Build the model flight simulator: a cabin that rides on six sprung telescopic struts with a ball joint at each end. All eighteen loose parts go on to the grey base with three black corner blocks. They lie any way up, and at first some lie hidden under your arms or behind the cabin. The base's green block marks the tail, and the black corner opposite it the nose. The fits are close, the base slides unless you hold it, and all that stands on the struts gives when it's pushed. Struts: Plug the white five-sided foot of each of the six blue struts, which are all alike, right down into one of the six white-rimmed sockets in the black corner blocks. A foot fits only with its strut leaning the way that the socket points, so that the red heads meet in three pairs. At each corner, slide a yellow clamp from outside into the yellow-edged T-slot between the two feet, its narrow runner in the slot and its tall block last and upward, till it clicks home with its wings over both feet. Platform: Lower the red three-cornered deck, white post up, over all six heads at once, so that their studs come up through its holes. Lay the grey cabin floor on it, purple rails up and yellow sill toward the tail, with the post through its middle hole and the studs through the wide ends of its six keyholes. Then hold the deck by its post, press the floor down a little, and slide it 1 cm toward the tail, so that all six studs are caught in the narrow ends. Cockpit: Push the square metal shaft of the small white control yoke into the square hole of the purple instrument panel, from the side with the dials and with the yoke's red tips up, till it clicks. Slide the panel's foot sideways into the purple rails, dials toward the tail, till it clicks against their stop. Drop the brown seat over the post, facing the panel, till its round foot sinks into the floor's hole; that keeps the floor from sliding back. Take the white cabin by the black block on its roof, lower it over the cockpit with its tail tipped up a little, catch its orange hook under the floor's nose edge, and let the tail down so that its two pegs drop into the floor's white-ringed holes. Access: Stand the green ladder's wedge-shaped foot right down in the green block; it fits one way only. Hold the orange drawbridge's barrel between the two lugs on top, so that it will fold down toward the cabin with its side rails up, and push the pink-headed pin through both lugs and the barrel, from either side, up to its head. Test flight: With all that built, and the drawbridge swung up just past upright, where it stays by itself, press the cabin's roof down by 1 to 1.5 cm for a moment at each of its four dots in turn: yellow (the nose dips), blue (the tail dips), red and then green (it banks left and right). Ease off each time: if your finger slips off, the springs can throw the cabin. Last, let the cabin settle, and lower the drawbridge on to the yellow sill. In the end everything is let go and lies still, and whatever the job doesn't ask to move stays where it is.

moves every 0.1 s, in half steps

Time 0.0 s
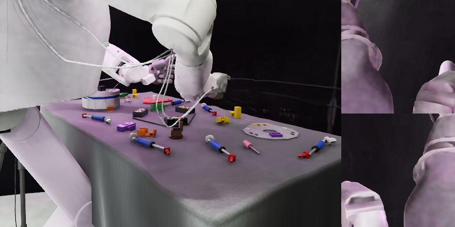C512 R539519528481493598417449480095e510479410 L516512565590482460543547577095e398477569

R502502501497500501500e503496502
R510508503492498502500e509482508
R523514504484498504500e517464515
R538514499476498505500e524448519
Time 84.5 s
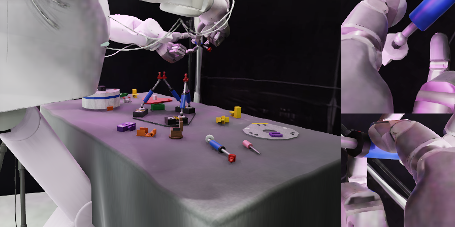C512 R535493564454574548415478452012e511460447 L530490571598482494519592534033e403465571

L506498497
L507498500
L507500500
L506500497
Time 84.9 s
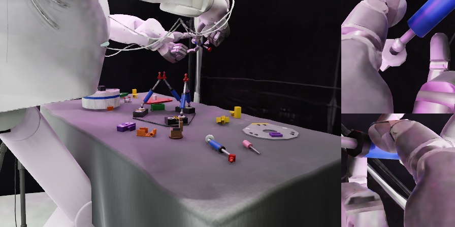C512 R535493564454574548415478452012e511460447 L532490571598482494519592534033e405465570

L505498499500500500491e509488501
L506498501502500501491e509486501
L504498500502500501488
L501500498500500500491
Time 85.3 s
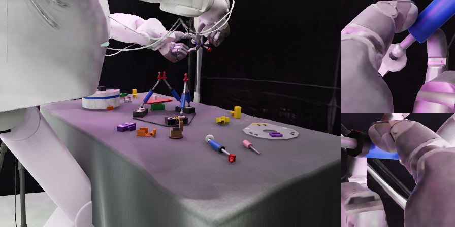C512 R535493564454574548415478452012e511460447 L533489571598482494519592534016e406464570

L501500498500500500484
L500500500500500500487
L500500500500500500489
L500500500500500500489
L500500500500500500489
hold
R500500500500500500528
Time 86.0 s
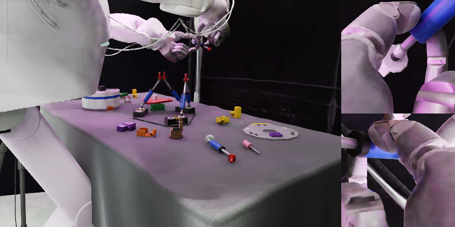C512 R535493564454574548415478452014e511460447 L533489571598482494519592534014e406464570

R501498498500500500528
R501498498500500500518
R503498499
hold
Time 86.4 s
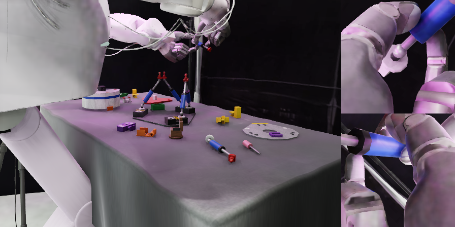C512 R536492564454574549415478452034e511459446 L533489571598482494519592534014e406464570

hold
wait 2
R513480489e504490493
R538446471e510474483
R543442467e510474483
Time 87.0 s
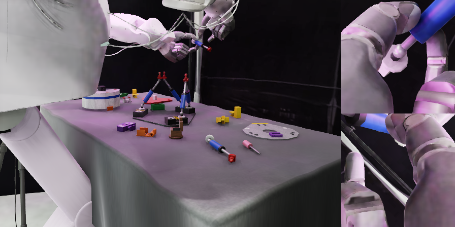C512 R539487561454574548415478452034e512457445 L533489571598482494519592534014e406464570

R521472484e505488491
R504496498
hold
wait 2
L496508484491504504490e496500502
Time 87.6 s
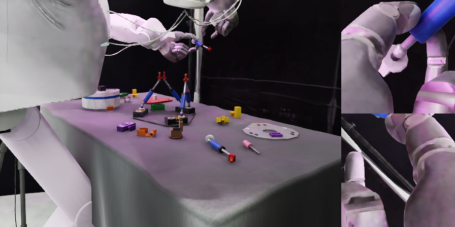C512 R542483559454574549415478452034e513455444 L533490570598482493519593533014e405464570

L483524441471516511490e483498506
L464536395449528519490e469498509
L443532360436538525490e461496512
L430518347436540525490e458496512
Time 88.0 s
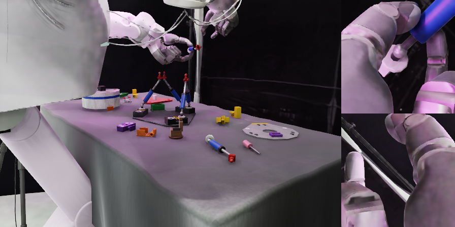C512 R542483559454574549415478452034e513455444 L523496544596492475506599490014e400463572

L429502368448534521490e464496509
L451498418467522513490e476496505
L481498473488508505490e492498502
L498500496
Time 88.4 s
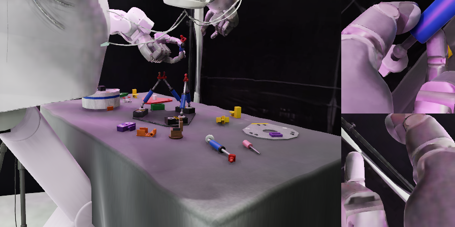C512 R542483559454574549415478452034e513455444 L515496529593493463495595470014e395463573

hold
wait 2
L487526499490500506490e488508500
L446586494460496521490e461530500
L399642487426490535490e427548494
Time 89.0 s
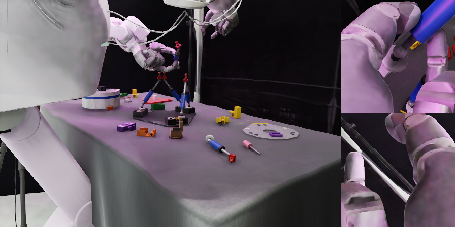C512 R542483559454574549415478452034e513455444 L507509528594495467486585449014e389467573

L366662483410482542490e407550489
L357646487412474539490e402538484
L375608491429470530490e417520483
L419564499457478518490e448508490
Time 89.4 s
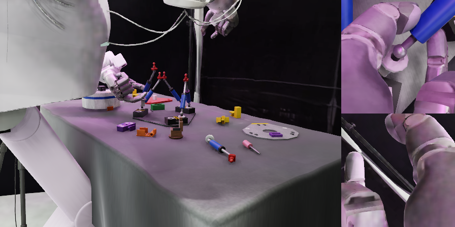C512 R542483559454574549415478452034e513455444 L480536526599505485484538409014e372474570

L469522501484492507490e481502496
L495504501
hold
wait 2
R495504497500496500500e502502497
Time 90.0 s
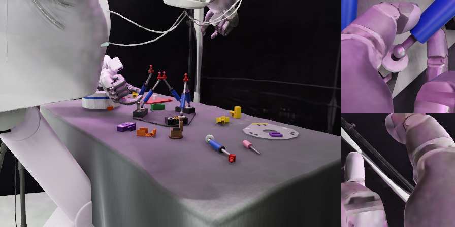C512 R541483559453574548415478451034e513456443 L478537526599506487485534407014e370474570

R483518485498486496500e505506487
R468538467495474492500e508510475
R452554451493464491500e511514462
R437568433491456495500e511518453
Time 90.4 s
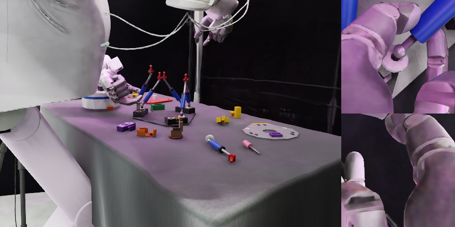C512 R532492550448578534428480433034e515458437 L478537526599506487485534407014e370474570

R425580414488450497500e510518448
R418584396485446503500e509518445
R414580382483448509500e507516444
R417570377481452512500e505514445
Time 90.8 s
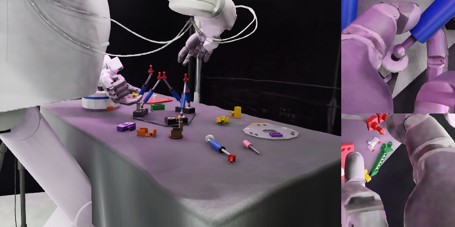C512 R513510527438578500461469413034e516461426 L478537526599506487485534407014e370474570

R424558381479458516500e501514452
R435544394482466515500e499510458
R451528418487474513500e499506467
R475514453492486509500e500504481
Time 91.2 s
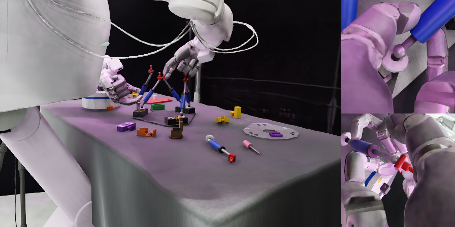C512 R500518506433570476486456411034e516463418 L478537526599506487485534407014e370474570

R492506482e500502493
hold
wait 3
L500502500
L500506500501500498490
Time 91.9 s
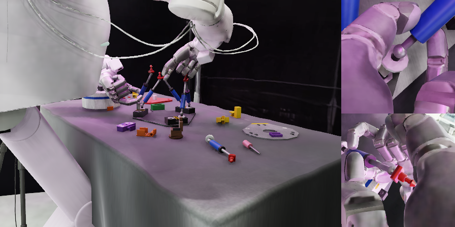C512 R500518505432569475487455412034e516463417 L478538526599506487486534407014e370474570

L500508500
L498510499
L501510498
L501510498
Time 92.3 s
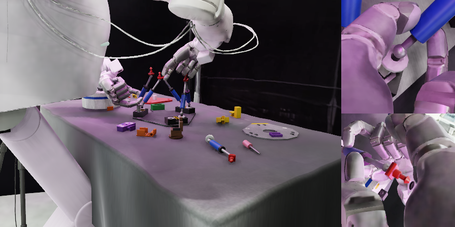C512 R500518505432569475487455412034e516463417 L478540526599505487486534407014e370475570

L498510499
L500510500
L501510498
L500508500
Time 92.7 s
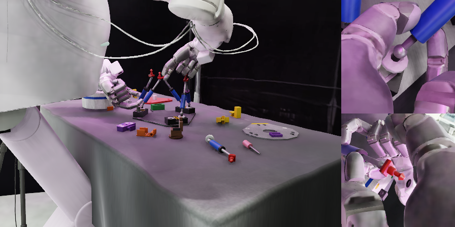C512 R500519505432569475487455412034e516463417 L478541526599505487486534407014e371476569

L500510500
L500510500
L498510499
L498510499
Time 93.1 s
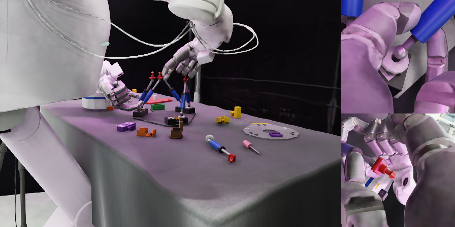C512 R500519505432569475487455412034e516463417 L478543526599505487486534407013e371477569

L500508500
L500508500
L498508499
L498508499
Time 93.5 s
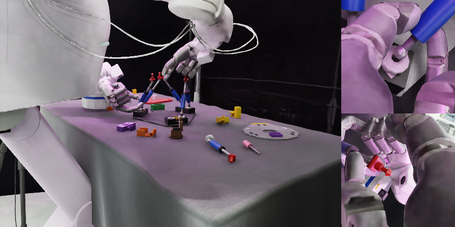C512 R500519505432569475487455412034e516463417 L478544526599505487486534407013e372477569

L501508498
L501508498
L498504499
hold
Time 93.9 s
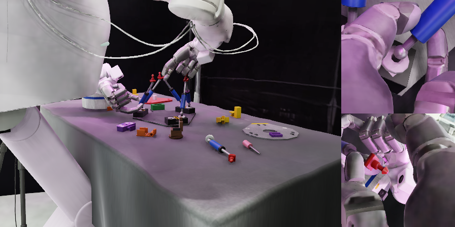C512 R500519505432569475487455412034e516463417 L478545526599505487486534407013e372478569

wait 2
L498502499502502501514
L498502499502502501509
L498502499500500500516
L499500502500500500513
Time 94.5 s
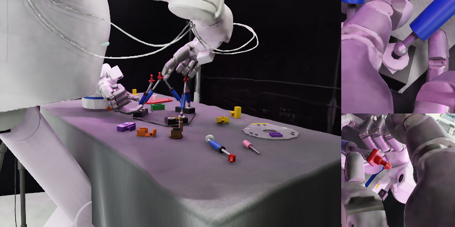C512 R500519505432569475487455412034e516463417 L477546526599505486485534407024e372478569

L497500501500500500506
L497498501
hold
hold
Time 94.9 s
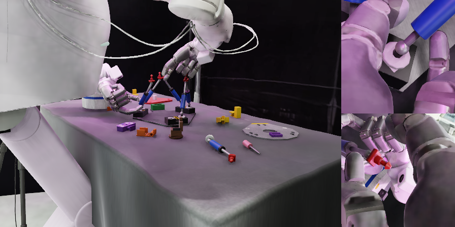C512 R500519505432569475487455412034e516463417 L477546526599506487486534407029e371477569

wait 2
L479498499497500501500e480496498
L443490499495502501500e447486495
L437488500e443482494
L469496501e474490496
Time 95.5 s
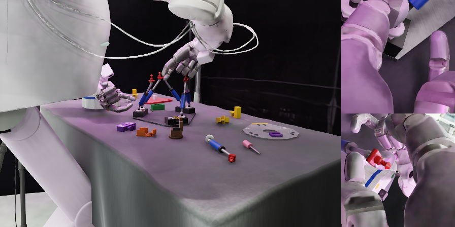C512 R500519505432569475487455412034e516463417 L468544526599506485484532407029e364475568

L495500501
hold
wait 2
R497504498501498498500e499504497
R491514488500498496500e496516486
